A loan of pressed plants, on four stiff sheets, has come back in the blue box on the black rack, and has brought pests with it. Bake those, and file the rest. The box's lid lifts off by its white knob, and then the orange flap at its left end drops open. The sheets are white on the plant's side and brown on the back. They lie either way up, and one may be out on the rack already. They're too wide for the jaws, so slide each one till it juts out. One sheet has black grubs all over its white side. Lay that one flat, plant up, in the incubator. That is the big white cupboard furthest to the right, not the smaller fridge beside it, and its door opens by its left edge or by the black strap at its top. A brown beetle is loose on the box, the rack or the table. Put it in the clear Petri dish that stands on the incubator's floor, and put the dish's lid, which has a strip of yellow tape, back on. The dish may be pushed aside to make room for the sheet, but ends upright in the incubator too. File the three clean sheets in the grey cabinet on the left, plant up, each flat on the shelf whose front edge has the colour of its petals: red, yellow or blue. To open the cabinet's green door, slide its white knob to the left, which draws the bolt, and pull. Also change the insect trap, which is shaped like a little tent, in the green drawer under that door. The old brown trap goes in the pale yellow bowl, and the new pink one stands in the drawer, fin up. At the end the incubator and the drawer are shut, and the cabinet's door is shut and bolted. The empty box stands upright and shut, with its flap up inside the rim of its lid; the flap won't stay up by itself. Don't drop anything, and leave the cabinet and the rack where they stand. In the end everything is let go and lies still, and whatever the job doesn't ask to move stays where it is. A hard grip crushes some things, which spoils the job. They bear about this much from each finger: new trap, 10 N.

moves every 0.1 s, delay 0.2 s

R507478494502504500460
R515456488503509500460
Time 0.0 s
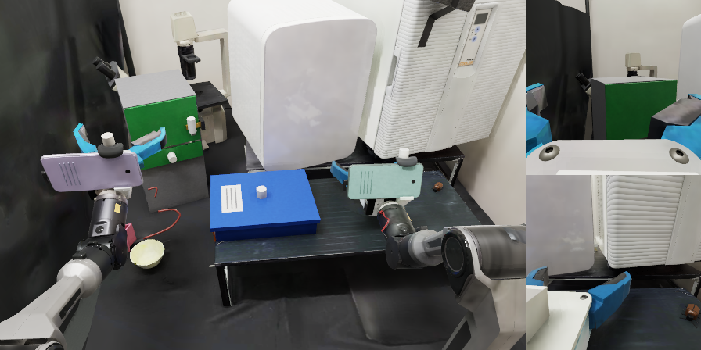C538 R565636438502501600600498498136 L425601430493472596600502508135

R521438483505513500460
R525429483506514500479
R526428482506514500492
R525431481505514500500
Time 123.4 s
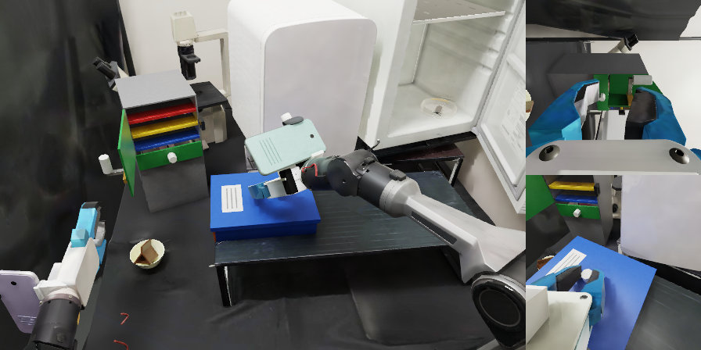C538 R500632409456558568584500555023 L417629387481501598500400500042

hold
R500494500
R500489500
R500485500
R500482500
R500484501
R500487501
R510482502502501502490
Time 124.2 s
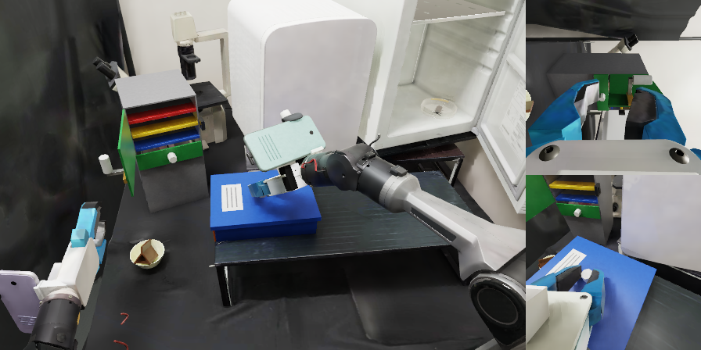C538 R500630409456560567583500555023 L417629387481501598500400500042

R521476503502503501490
R543478505502505501490
R561481506502508501490
R568487506503508501490
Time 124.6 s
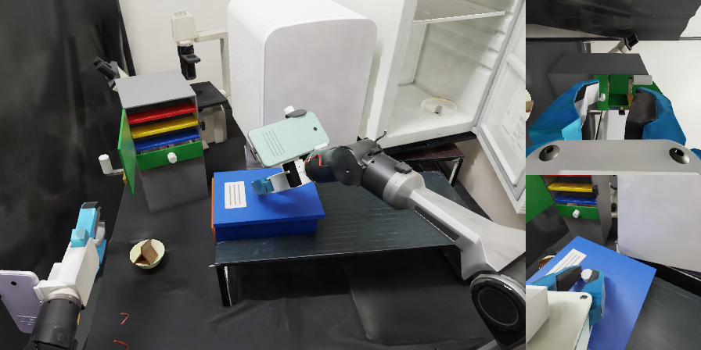C538 R506628410458560568585500553023 L417629387481501598500400500042

R568493504502508501490
R568496503501508500490
R567496503501508500490
R566495503501508501490
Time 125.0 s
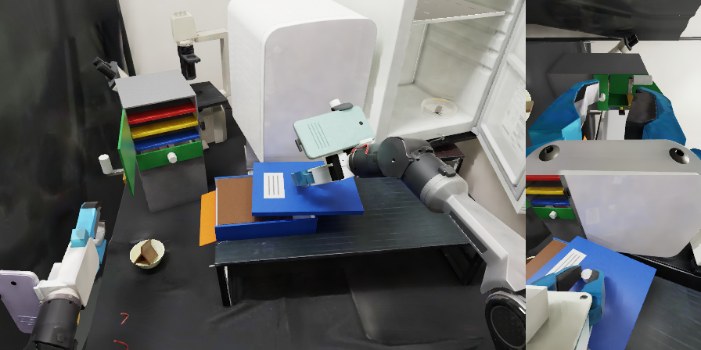C538 R530627412465560572590499544023 L417629387481501598500400500042

R565495503502507501490
R563496502502506501490
R560497502502506500490
R541508501501504500490
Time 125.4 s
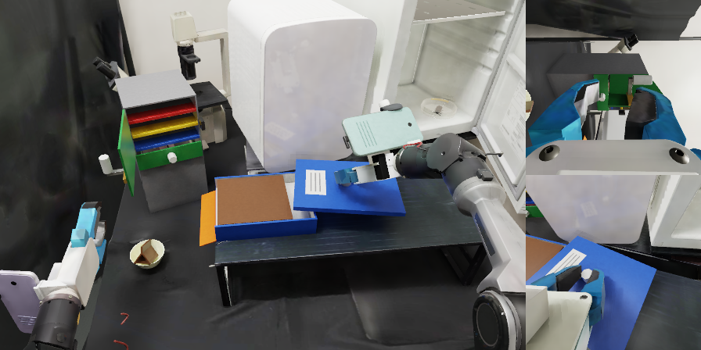C538 R554627414473559576594499534023 L417629387481501598500400500042

R523521501
R507533500
R501536501
R501527502
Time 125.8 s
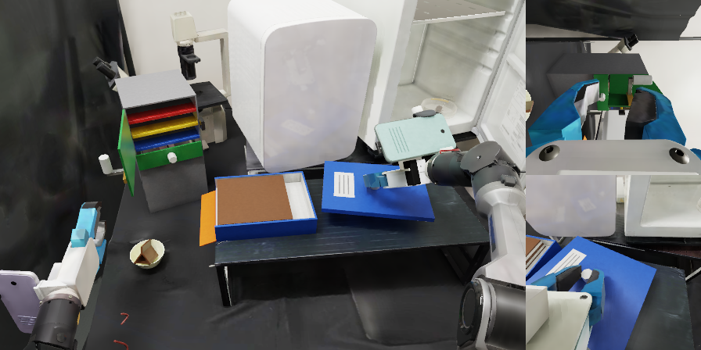C538 R564634413475560576595499531023 L417629387481501598500400500042

R502518503
R502506504502502501490
R502503502
R502503500
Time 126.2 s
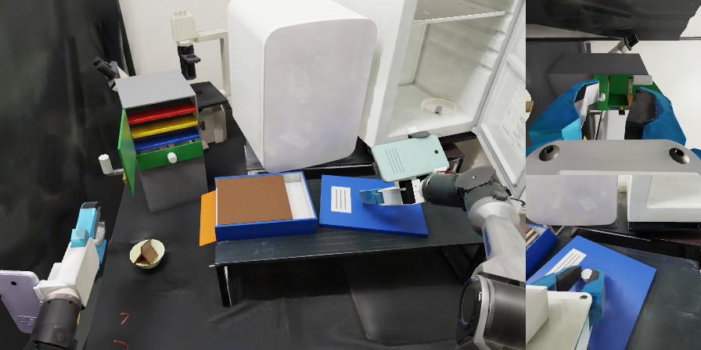C538 R564641414475558577595499531023 L417629387481501598500400500042

R501503500
R501503500
R501503499
R501503499
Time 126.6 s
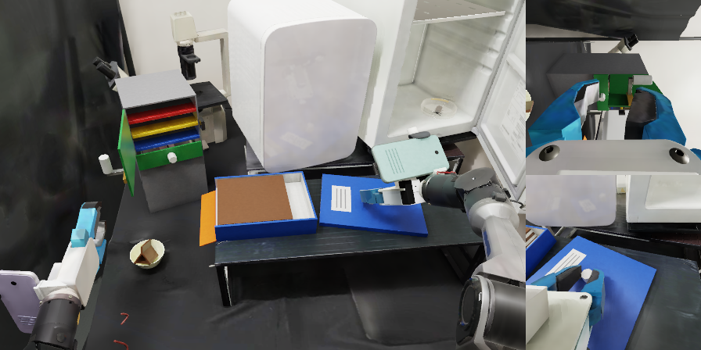C538 R564641414475558578595499531023 L417629387481501598500400500042

R501503499
R501503499
R501502499
R500502499
R500502499
R500502499
R501502499
R500502499
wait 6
R500502499500500500528
R500502499499500500528
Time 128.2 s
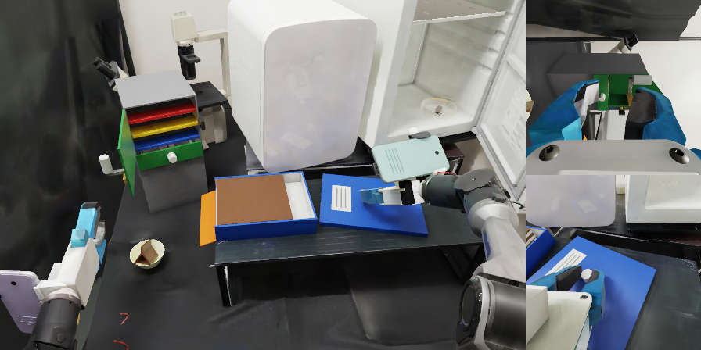C538 R564641414476558578595499530023 L417629387481501598500400500042

R500486496500499500518
R495473491499497501500
R495461489500497501500
R498449491
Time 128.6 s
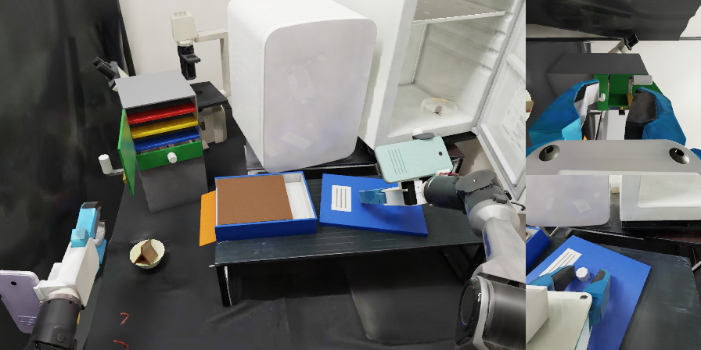C538 R566642413477560577596500529049 L417629387481501598500400500042

R499456497504500500500
R498468499504500500500
R498479501503500500500
R498482501503499500500
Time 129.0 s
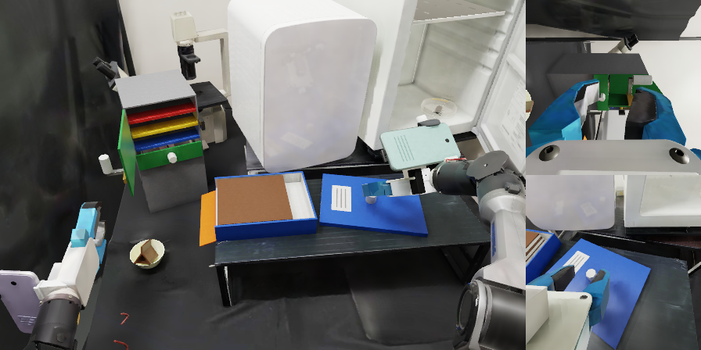C538 R566633410476561576595501530049 L417629387481501598500400500042

R498481502504499500500
R497482503504499500500
R498485503504500500500
R498489502
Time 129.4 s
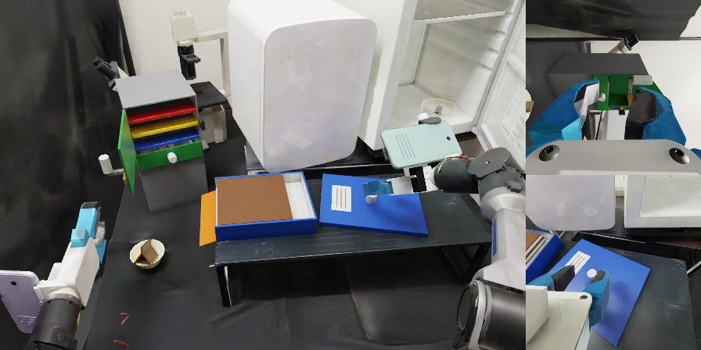C538 R566632410476560576595500531049 L417629387481501598500400500042

R497493501
R498496501
R499498501
hold
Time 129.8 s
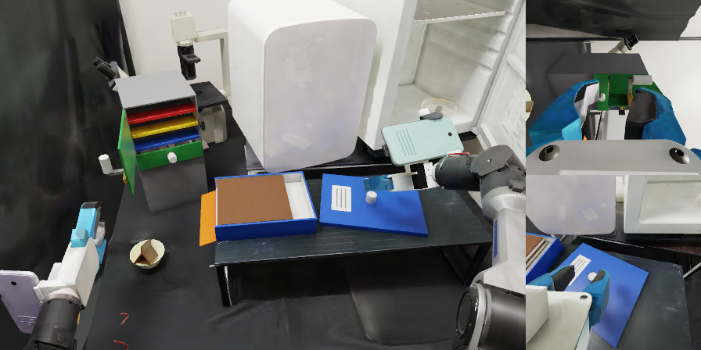C538 R566629411476559577595499531049 L417629387481501598500400500042

hold
hold
hold
R486500499502491489460 L511501498504503499494
R472500497505482477460 L523502496508505498494
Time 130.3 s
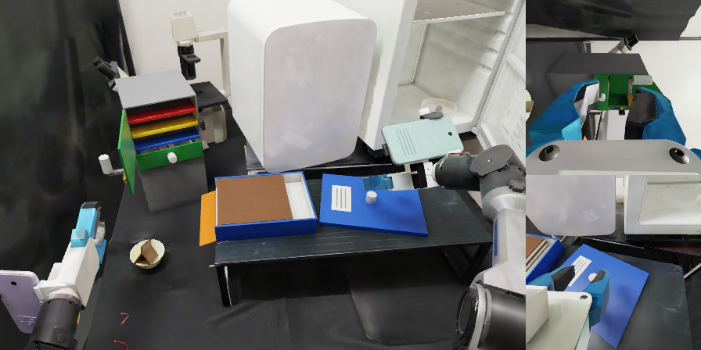C538 R566629411475558577595500531049 L417629387481501598500400500042

R463500495506475468466 L532501495511506499500
R464501494507474464485 L535497495512507500500
R466502495508474464500 L533495495511506501500
R468501496508474464500 L531494494510505501500
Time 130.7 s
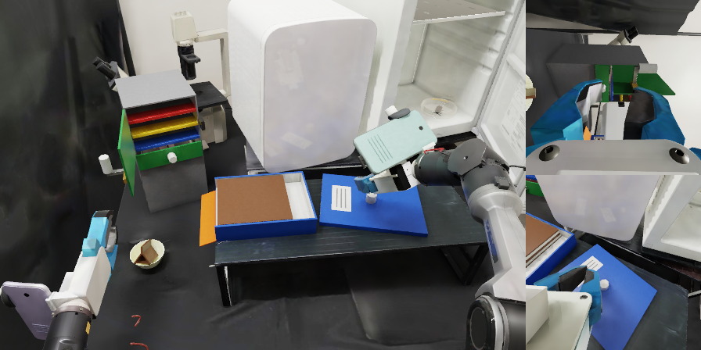C538 R553629409472562574581473553000 L426634386487495599497400495036

R468501497509474464500 L531495494507505502500
R467501498509474464500 L528496494505504503500
R467504499508475464500 L527497494502504503500
R467505499508475464500 L527497494500504503500
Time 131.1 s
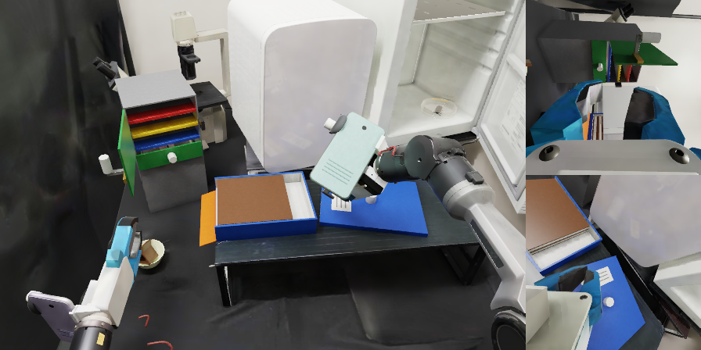C538 R539628407473565571543443570000 L439635384497489599497401489036

R468506498507475463500 L526499494496504502500
R469507498507475462500 L524501495492503502500
R483506501505483473500 L524500495488503501500
R497505503503492484500 L525501495484503501500
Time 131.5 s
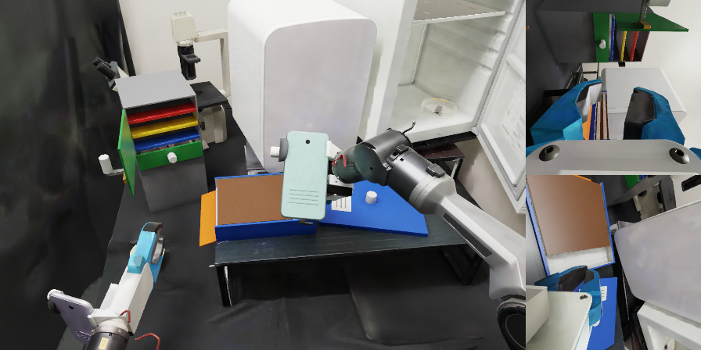C538 R524628405476569568497429571000 L451636381506493600498400493036

R506504504502498492500 L515502496488501501500
R507502504501499494500 L505501498494500501500
R507503504501500495500 L501502511499496501500
R506503504501500495500 L504500523501493501500
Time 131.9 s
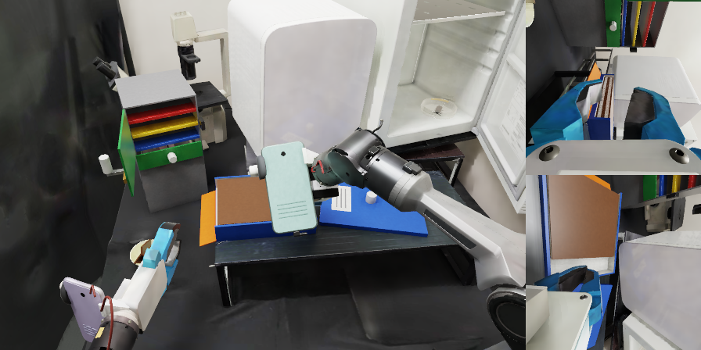C538 R522629405478570568485429569000 L457637379509507599499400507036

R505503503500500496500 L506496530503491500500
R503503502 L509491532505492499500
R502502501 L511490532506492499500
L511491532506492499500
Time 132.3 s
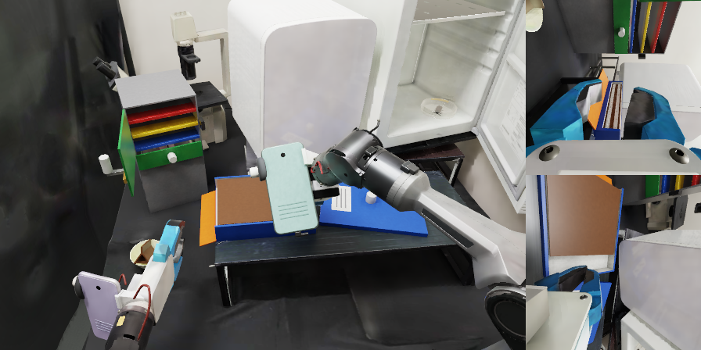C538 R523629406481571568482429569000 L458640387501509600500400509036

L506490522505494499500
L504489511504498499500
L501488505504499500500
L501490503503500501500
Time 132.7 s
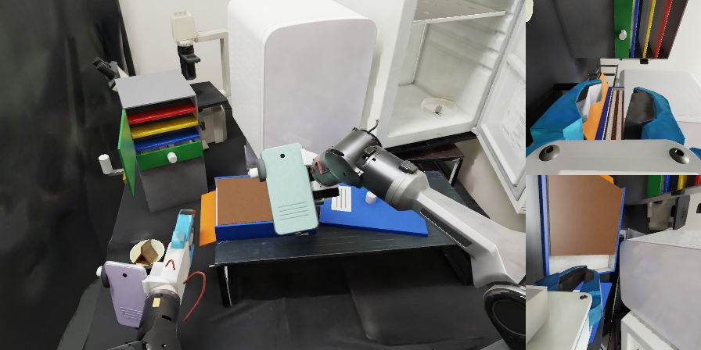C538 R523630406481571568482430569000 L461641395494508600499400508036

L501490503503500501500
L501491503503500501500
L501493502
L500495501
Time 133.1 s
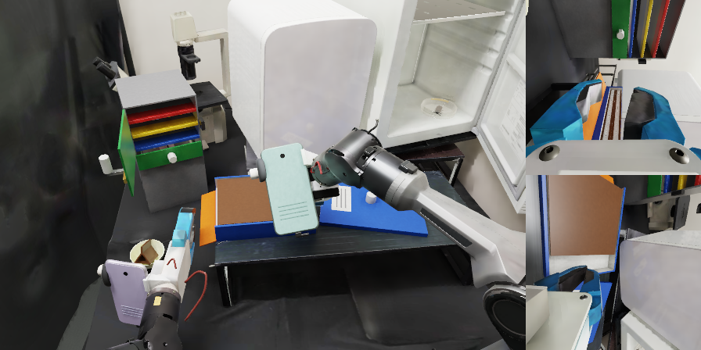C538 R523630406481571568482429569000 L462640395495506600500400506036

L499497500
hold
hold
hold
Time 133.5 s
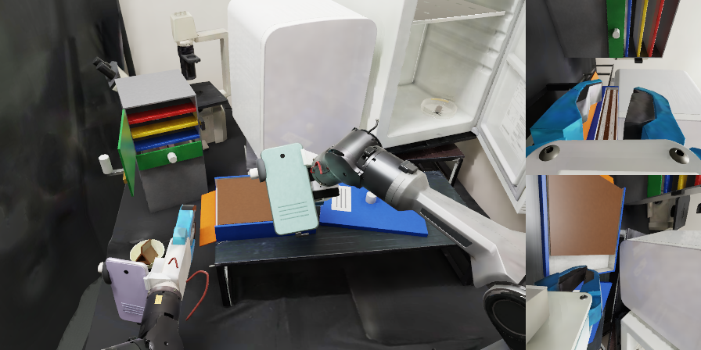C538 R523630406481571568482429569000 L462639395494505600500400505036

R496506511 L501501501
R492512521 L501502502
R490516526 L501502502
R489516526
R491512517
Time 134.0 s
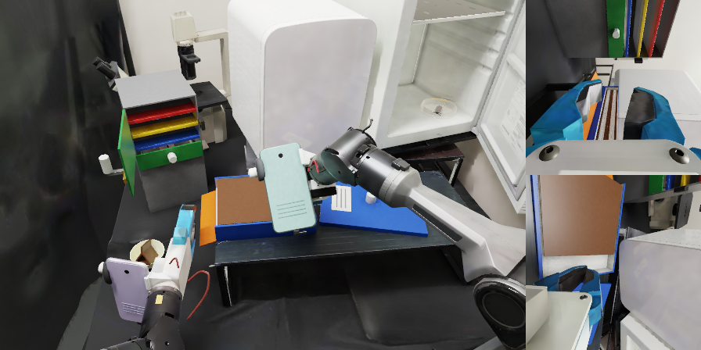C538 R523633411483572568481430569000 L462639396494505600500400505036

R492509510
R494505504
R496504500
R498505499
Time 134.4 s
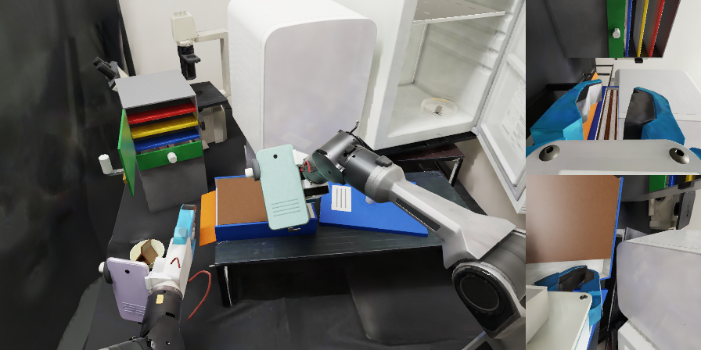C538 R521636416482571568481429568000 L462639396494505600500400505036

R498505499
R492505498
R487505497
R482504497
R480501497
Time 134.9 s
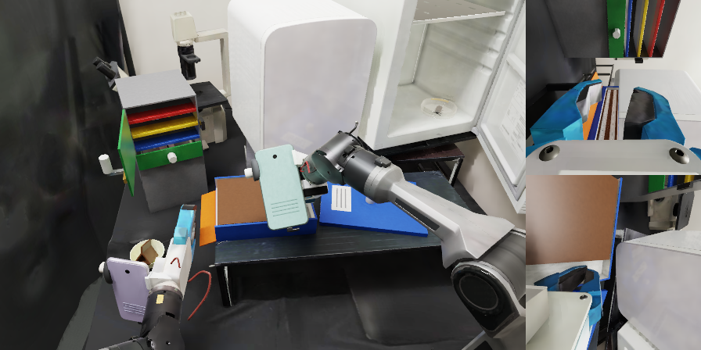C538 R520637415482571568481430569000 L462639396494505600500400505036

R476499498
R471499496
R466500494
R465501494
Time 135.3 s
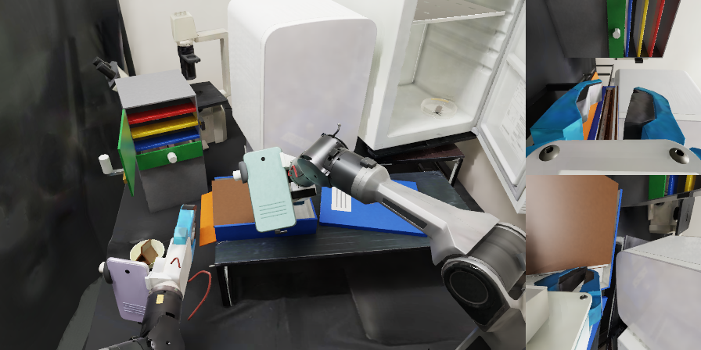C538 R513637415482571568481429568000 L462639396494505600500400505036

R468501494
R472501494
R483502495
R491502496
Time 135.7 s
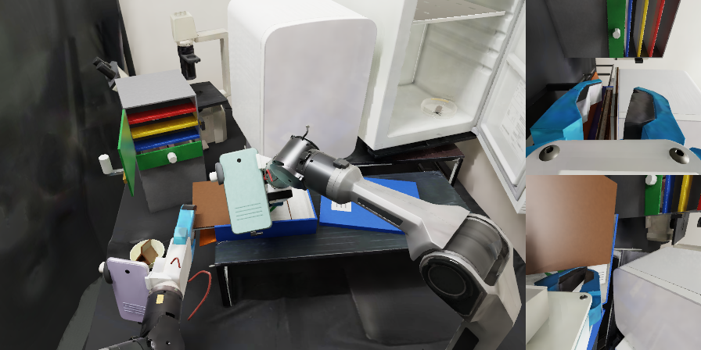C538 R502637414481570569481429568000 L462639396494505600500400505036

R497501497
R498501497
R498501497
R498501497
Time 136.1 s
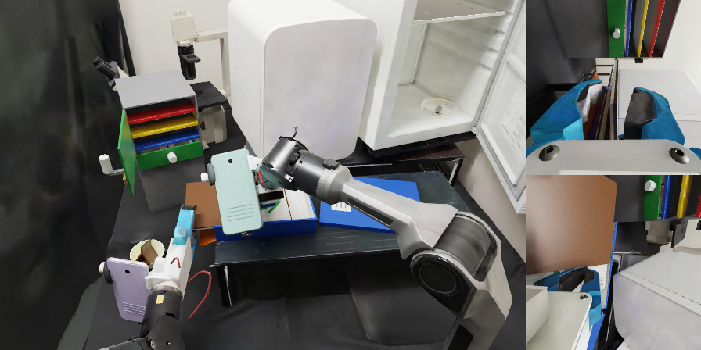C538 R500637414482571568481429568000 L462639396494505600500400505036

R499502498
R499501499
hold
hold
hold
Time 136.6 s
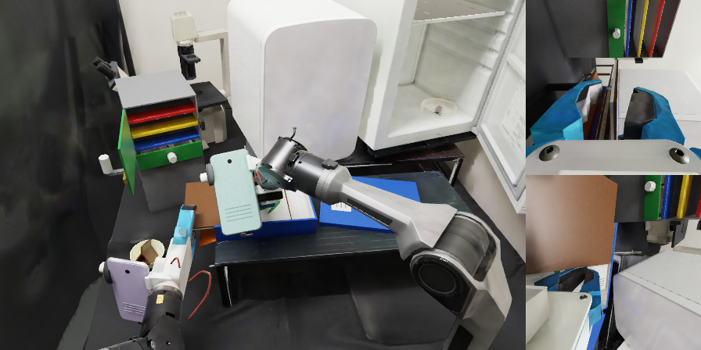C538 R500637414482571568481429568000 L462639396494505600500400505036

hold
L500500500500500500464
L500500500500500500464
L500500500500500500480
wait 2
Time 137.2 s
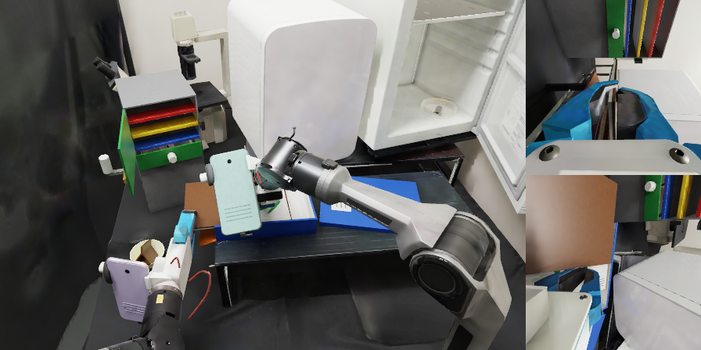C538 R500637414482571568481429568000 L462639396494504600500400504005

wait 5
R511484497501497500540
R522467495501493498540 L500500500
R527466488504482493533 L500489502504501500496
R527467485508472489513 L500479504508503501496
R523468484514466486500 L501473506514507501496
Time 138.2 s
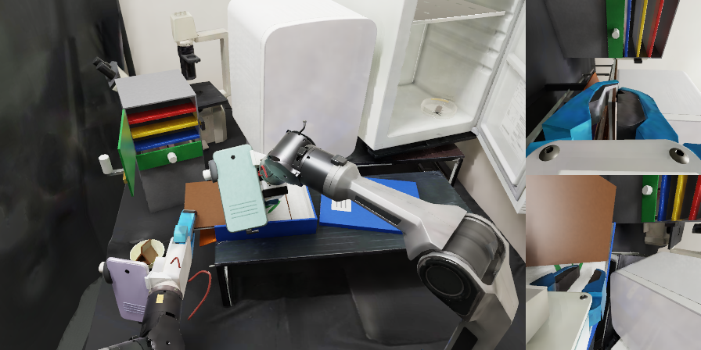C538 R503632412478571567475430566041 L462639396494504600500400504005

R519470484518464486500 L504469508518511499496
R516470484522466486500 L508468508518515495496
R516469485525468487500 L512468507516517492496
R516467485528471486500 L514468507513519491496
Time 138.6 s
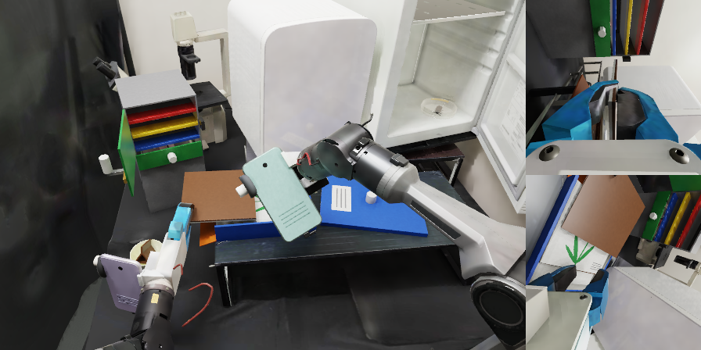C538 R511624406463567564442429540043 L460633400502490600501400490005

R517466486531473486500 L514468507510520490496
R516465486533476485500 L513468506507521490496
R517465486536479484500 L513467506505522491496
R515466487538482482500 L514465506502523494496
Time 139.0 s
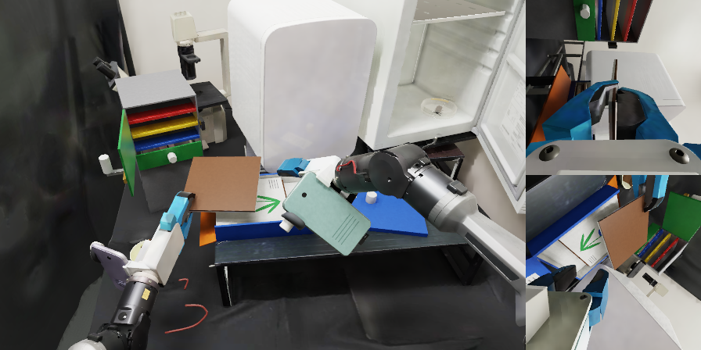C538 R516617400451556567424435498043 L463628403520482596488402485005

R513466488540484480500 L514465505500523497496
R509469489542486476500 L514465504497523503496
R507472490543488473500 L513468504494523507496
R504477491544490470500 L512472504491521514496
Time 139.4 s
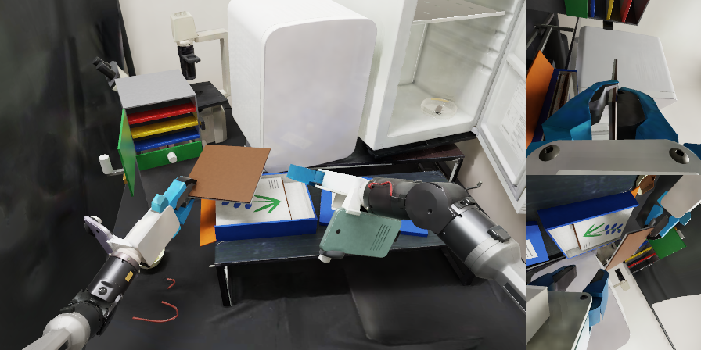C538 R519610395445540573417462459043 L465621407540484590483402491005

R501481490545491468500 L510477504489518520496
R497486491547492465500 L508484500492512514496
R494488491549492463500 L506491497495506506496
R488491491551492461500 L506495496498503499496
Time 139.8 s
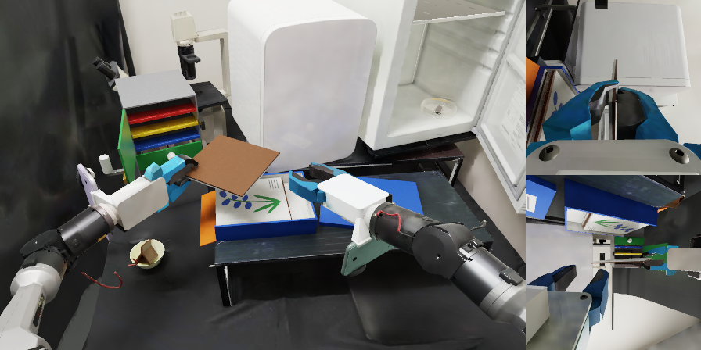C538 R519608392446525580421516441043 L466613411558503581503400501005

R483492491552491460500 L504494497499502497496
R477494489553489460500 L503490498500501496496
R472496488553487460500 L503489498501501496496
R467503485550482461500 L502489498502501497496
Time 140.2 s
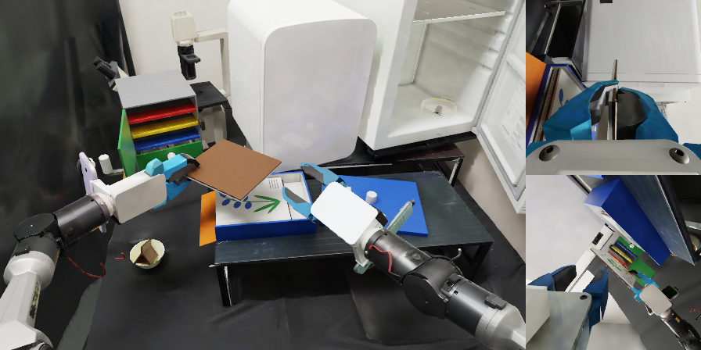C538 R515609390444507583449576459043 L467615410560506580505400504005

R463506482547477461500 L502491499
R473501483531482475500 L500493500
R483498485517488488500 L499496500
R495490492508495498500
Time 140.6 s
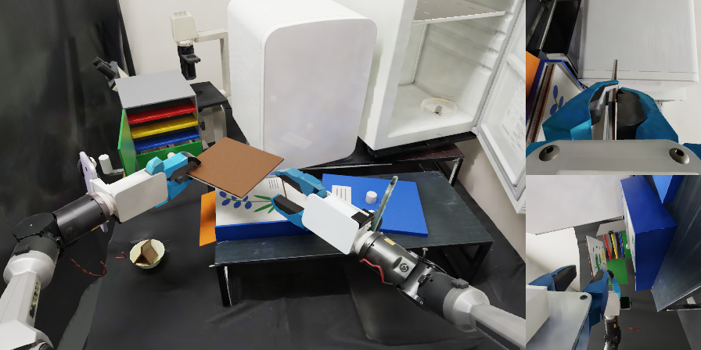C538 R505615388429500570496600496043 L468613409561504579502400504005

R500489498504499501500
R501490499503500502500
R500491499
R500492499
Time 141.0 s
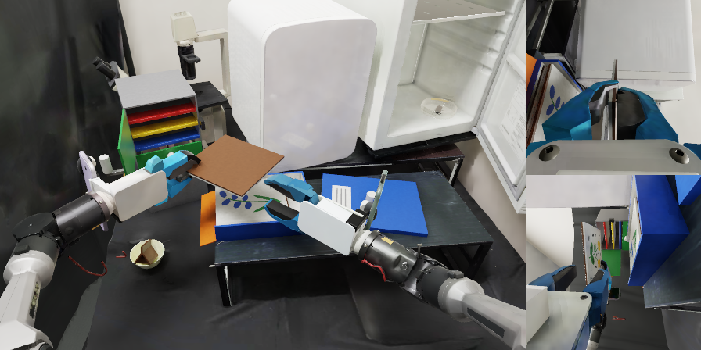C538 R503615387426499567499600501043 L468612409561504579502400503005

R501493499
R500496500
R500498500
R500498500
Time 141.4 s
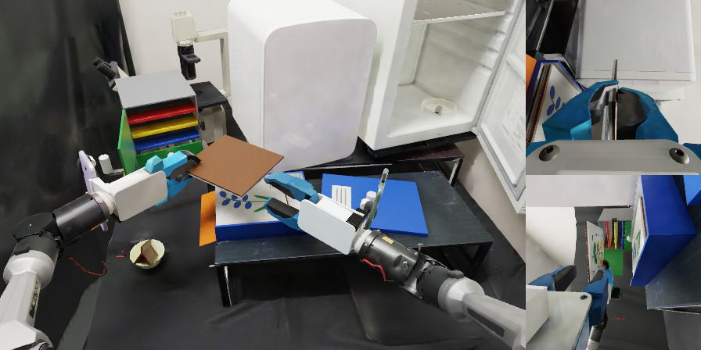C538 R503613386426497567498600503043 L468612409561504579502400503005

hold
hold
hold
R495499509500492498500
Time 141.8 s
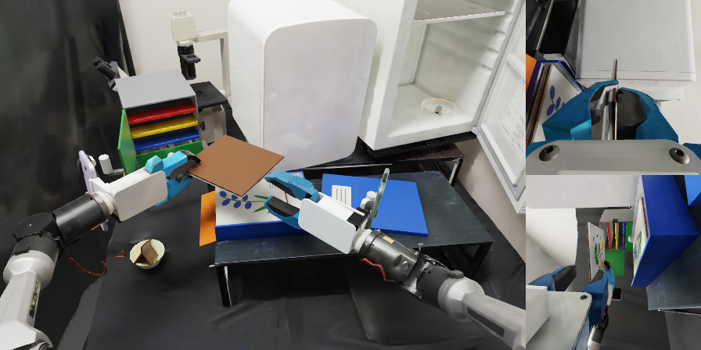C538 R504613387426496567497600503043 L468612409561504579502400503005

R491498519500485497500
R486498520500483498500
R483503515499485499500
R482504510500490500500
R483504510500494501500
